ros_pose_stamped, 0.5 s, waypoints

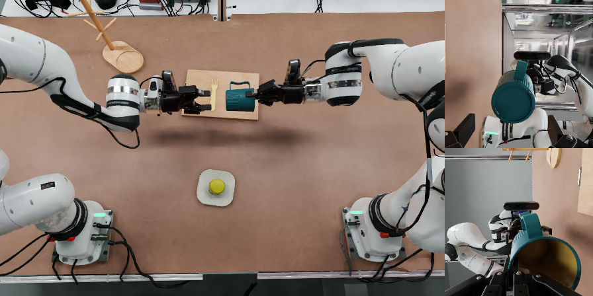R 382 -77 248, 0 100 -7, 0 -7 -100, 7. L 381 53 213, 0 -100 1, 0 1 100, 89. Camera -108 18 1029, 36 0 -93, -1 -100 0
right_pose: {position: {x: 0.3817, y: -0.0765, z: 0.2481}, orientation: {x: -0.732, y: 0.000, z: 0.002, w: 0.681}}
right_gripper: {position: 0.0071}
left_pose: {position: {x: 0.3813, y: 0.0526, z: 0.2129}, orientation: {x: 0.705, y: 0.003, z: 0.000, w: 0.709}}
left_gripper: {position: 0.0890}

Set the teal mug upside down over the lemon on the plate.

right_pose: {position: {x: 0.3833, y: -0.0754, z: 0.2489}, orientation: {x: -0.727, y: -0.002, z: 0.001, w: 0.686}}
right_gripper: {position: 0.0000}
left_pose: {position: {x: 0.3837, y: -0.0227, z: 0.2116}, orientation: {x: 0.715, y: 0.017, z: 0.012, w: 0.699}}
